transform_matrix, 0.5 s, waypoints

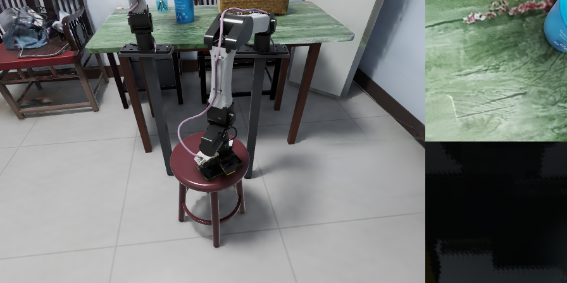R -331 -88 -289, 1 -1 -100, 82 58 0, 80. L 280 268 314, 47 -2 -88, -2 -100 1, 94. Camera -982 -116 427, 73 7 -68, 7 -100 -2
right matrix: -0.579 0.815 0.010 -0.331 0.815 0.579 -0.012 -0.088 -0.016 0.001 -1.000 -0.289; gripper: 0.080
left matrix: 0.883 -0.020 0.469 0.280 -0.012 -1.000 -0.020 0.268 0.470 0.012 -0.883 0.314; gripper: 0.094

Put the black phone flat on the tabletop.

right matrix: -0.573 0.820 0.016 -0.316 0.819 0.573 -0.014 -0.086 -0.021 0.005 -1.000 -0.230; gripper: 0.062
